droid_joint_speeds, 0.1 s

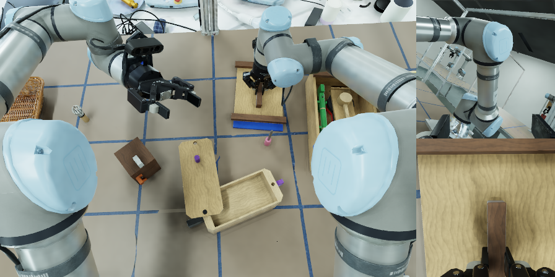R joints 96 -47 78 -122 -90 13, 710 -164 25, 0 0 -100, -13 -99 0, 19. L joints -89 -132 -64 -176 45 158, 461 57 340, -68 -72 16, -57 65 50, 88. Camera 174 -3 817, 41 3 -91, -3 -100 -4

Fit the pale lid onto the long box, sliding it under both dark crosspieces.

[0.00, -0.09, -0.05, 0.14, 0.00, 0.00, 1.00, 0.00, 0.00, 0.00, 0.00, 0.00, 0.00, 0.00]
